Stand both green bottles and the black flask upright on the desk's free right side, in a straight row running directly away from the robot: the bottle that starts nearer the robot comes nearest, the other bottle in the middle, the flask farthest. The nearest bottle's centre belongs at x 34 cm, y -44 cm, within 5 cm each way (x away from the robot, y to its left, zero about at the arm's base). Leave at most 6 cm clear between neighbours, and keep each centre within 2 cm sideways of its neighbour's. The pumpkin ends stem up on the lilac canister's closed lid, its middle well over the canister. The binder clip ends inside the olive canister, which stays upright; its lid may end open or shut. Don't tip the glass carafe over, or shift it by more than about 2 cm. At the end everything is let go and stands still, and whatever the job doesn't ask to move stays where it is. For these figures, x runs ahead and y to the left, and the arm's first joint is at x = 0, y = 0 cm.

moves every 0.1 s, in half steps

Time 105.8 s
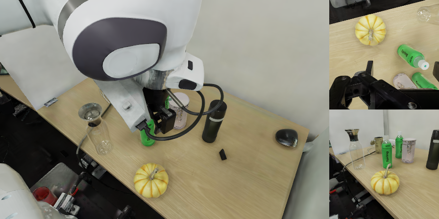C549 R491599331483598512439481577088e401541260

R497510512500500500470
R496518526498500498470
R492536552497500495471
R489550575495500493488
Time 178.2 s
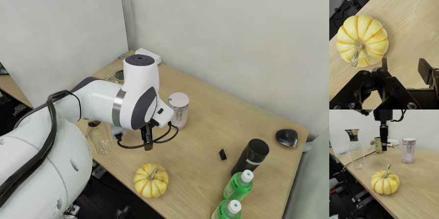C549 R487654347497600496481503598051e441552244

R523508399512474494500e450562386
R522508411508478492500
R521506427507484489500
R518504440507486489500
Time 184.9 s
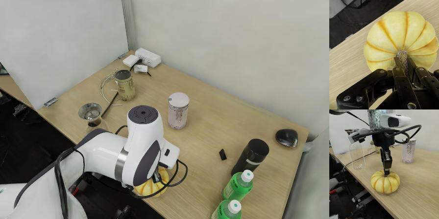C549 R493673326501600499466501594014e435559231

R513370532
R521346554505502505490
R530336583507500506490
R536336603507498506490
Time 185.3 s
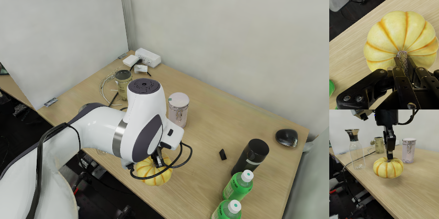C549 R497655333503600498469503595014e435557234

R539348618506496508490e554468572
R542362624504496509490e552456596
R550378634500498508490
R558390644497496505490
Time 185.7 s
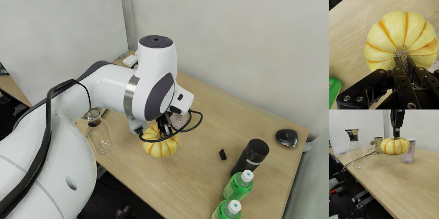C549 R501639348502600502468498595014e442554241

R563410656495496505490
R566422663495496503490
R567436659495496503490
R565444648e489462705
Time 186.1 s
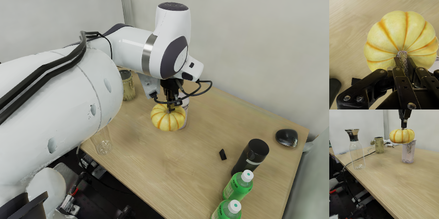C549 R509632371500600501468499595014e448547266

R550450606e480476651
R548452595
R546456595
R541466598505498503490
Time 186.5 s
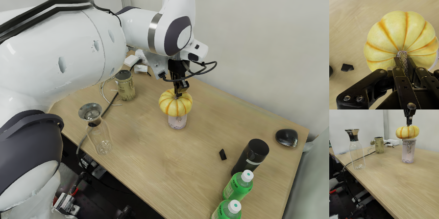C549 R517629388504600498468503595014e448545288

R534476596506498510490
R529490582506498512490
R529502570506500512490
R526512549505500513490
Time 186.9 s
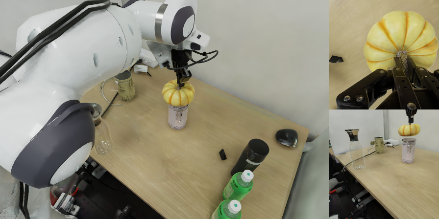C549 R519628398505600499467503594014e454549295

R522516532504500511490
R516506518502500511490
R512494511503500507490
R508484510
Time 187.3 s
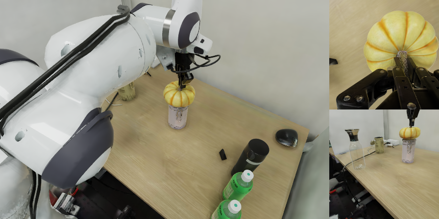C549 R521632401501600500467501594014e459552296

R508480510
R506480510
R506480510
R506484510
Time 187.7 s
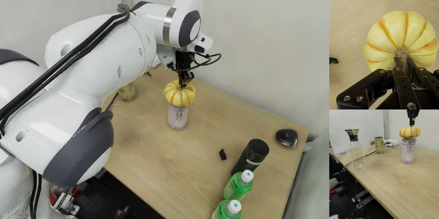C549 R521630401501600500467501595014e460553296

R504490509
R503496507
R501502504
R500504502
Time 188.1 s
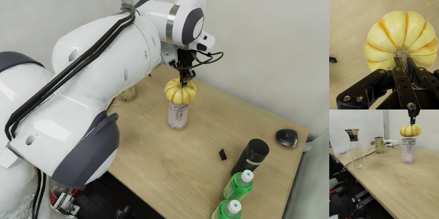C549 R522629402500600501467499595014e461554296

hold
hold
R496496499
R498496500
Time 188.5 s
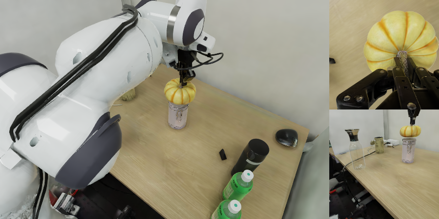C549 R522630402499600501467498594014e462554296

hold
R501498496
R501498494
R501498494
R501506494
R501512494
R501518494
R501524494
R501528496
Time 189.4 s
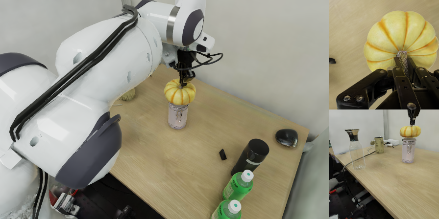C549 R522630402499600501467499594014e462554296

R500528498
R502524502
R501518504
R503514507502500498532
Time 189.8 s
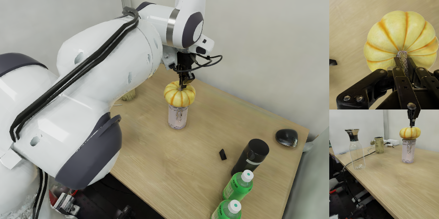C549 R522632401499600499467500594014e462555296

R503514507502500498532
R503512507502500498532
R501514506502500498521
R500516502502500500508
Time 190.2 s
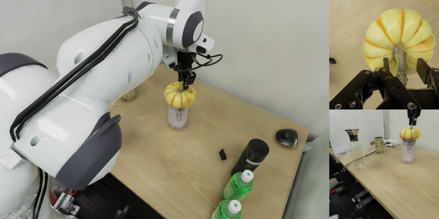C549 R522632402500600500467500594046e462555296

R498518500
R498516498
R498512498
R498508498
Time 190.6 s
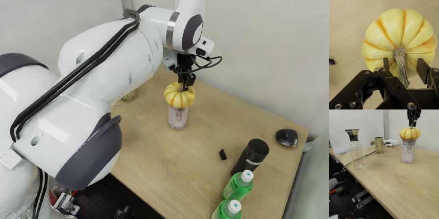C549 R522634402500600501467499594046e462555296

hold
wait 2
R500484500
R500468500
R500438500
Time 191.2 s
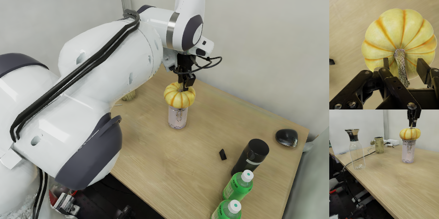C549 R522633402500600501467499594046e462555296

R498412500
R495390495
R492380492
R489384493497498503540
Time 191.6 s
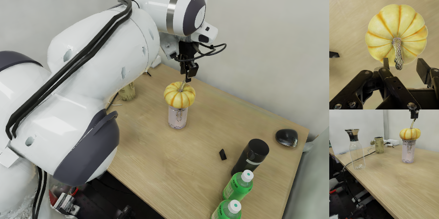C549 R524620402502600501469500595047e461554297

R484394496497498505540
R482410498499496506540
R480424499500494508528
R482442498500494508515
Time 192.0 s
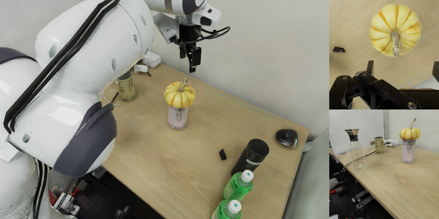C549 R524609402503600500470501595087e459553299

R482452498500494508500
R480466498500494508500
R480476499500494508500
R480484499500494508500
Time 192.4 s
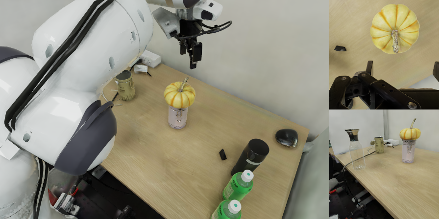C549 R524606402503600500470501595088e459553299

R480486499500494508500
R480486499500494508500
R480486499500494508500
R484486498501494506500
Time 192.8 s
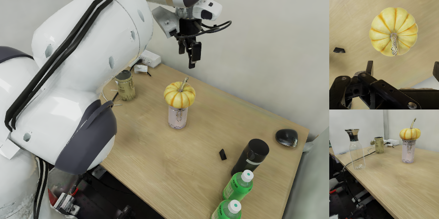C549 R523605402501600501468500595088e459553300

R490488498
R497492497
R498498498
hold
